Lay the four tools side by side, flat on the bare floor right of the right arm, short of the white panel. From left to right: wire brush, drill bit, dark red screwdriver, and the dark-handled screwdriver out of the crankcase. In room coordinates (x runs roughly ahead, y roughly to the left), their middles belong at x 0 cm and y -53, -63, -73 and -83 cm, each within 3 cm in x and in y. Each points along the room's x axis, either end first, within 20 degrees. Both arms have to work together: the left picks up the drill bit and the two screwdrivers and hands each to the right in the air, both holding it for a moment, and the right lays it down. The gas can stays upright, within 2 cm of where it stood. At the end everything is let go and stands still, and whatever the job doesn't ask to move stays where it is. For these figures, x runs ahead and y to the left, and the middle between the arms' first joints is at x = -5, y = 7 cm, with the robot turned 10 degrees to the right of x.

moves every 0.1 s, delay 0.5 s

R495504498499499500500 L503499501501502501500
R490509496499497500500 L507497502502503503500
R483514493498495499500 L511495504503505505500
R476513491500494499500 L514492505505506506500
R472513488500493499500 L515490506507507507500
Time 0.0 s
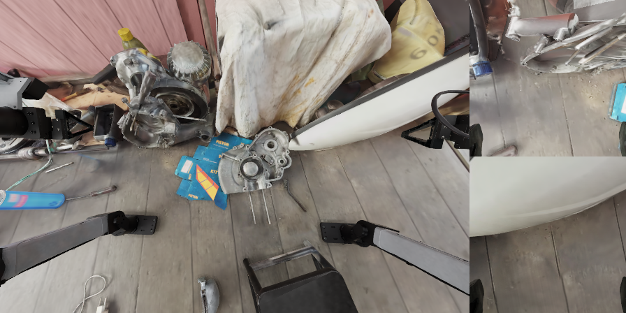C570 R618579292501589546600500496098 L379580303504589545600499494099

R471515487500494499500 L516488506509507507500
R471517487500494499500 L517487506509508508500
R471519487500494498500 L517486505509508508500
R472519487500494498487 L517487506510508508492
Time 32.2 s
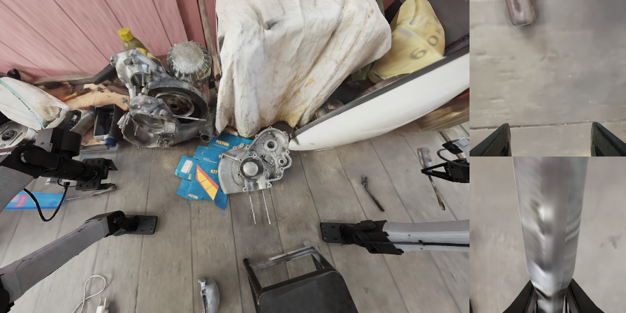C570 R678627279486597521597509522022 L373628276491600504490495599058

R544518493492505494490 L478512490499495495500
R543521492492504494490 L479513490499495494500
R541521491493504495490 L481514491499496494500
R530517490494504497490 L489511494499498495500
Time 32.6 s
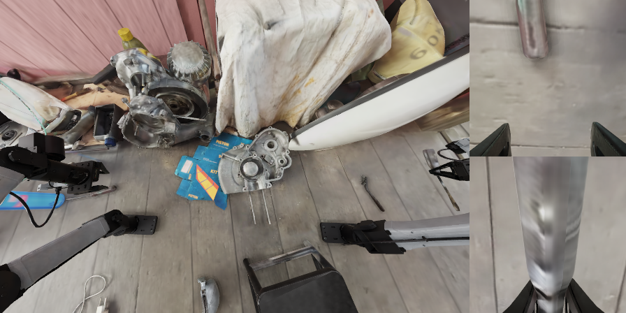C570 R692631279495599514598503519022 L364630273494600501480498598058

R524518491495503498490 L493512495499499496500
R519519492496503498490 L494513496500499497500
R518521493497503499490 L494514495499498496500
R515520492497503500490 L497513494499498496500
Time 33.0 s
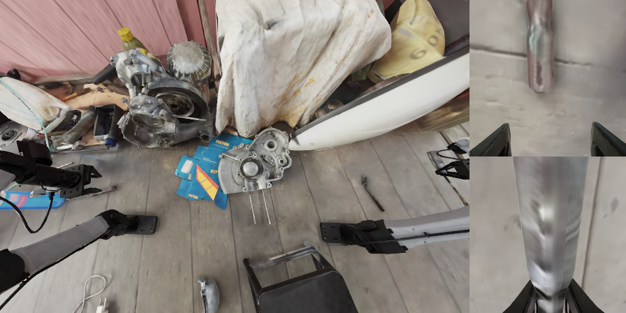C570 R705636280503600507598496517022 L355634270497600500470499596058

R511519492498502500490 L499512496499499497500
R509516493 L501511497499500497500
R505515492 L502510497499500497500
R500519490498502504490 L502510497499500497500
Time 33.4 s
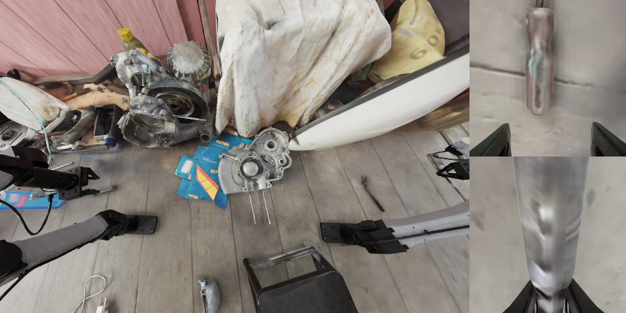C570 R711641279507600502598492516022 L351637269498600500468499595058

R499522489498502504490 L503510497
R499523489498502505490 L503510497
R498522489498502505490 L503509497499499497500
R498518489498502505490 L503507497
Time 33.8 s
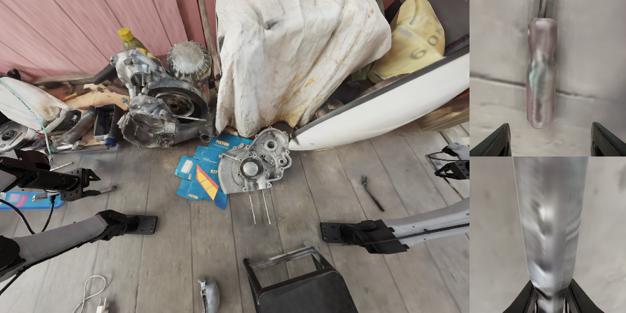C570 R715644280511599502598489516022 L350639269499600500467500594058

R498516490498502504490 L503505497
R498515490498502504490 L503504497
R498515490498502505490 L502504498
R498513490498502504490 L503504498
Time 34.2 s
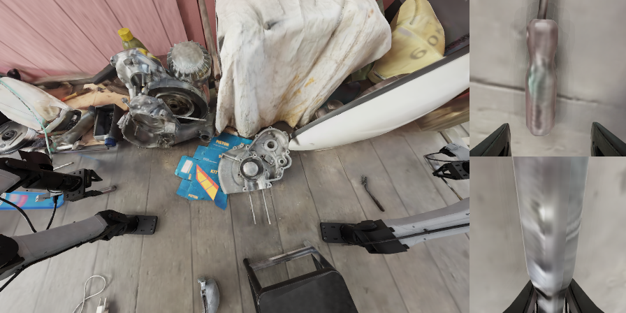C570 R715646280511599502598489516022 L350641269499600500467500594058

R499511491499502504490 L502503498
R499506494 L502502499
R499502498
hold
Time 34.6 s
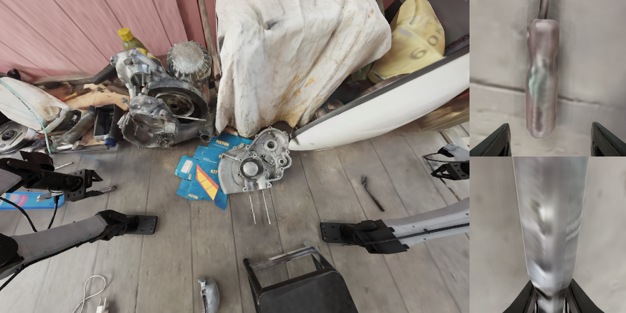C570 R715647280511599502598489516022 L350642269499600499467500594058

hold
hold
hold
R500499502
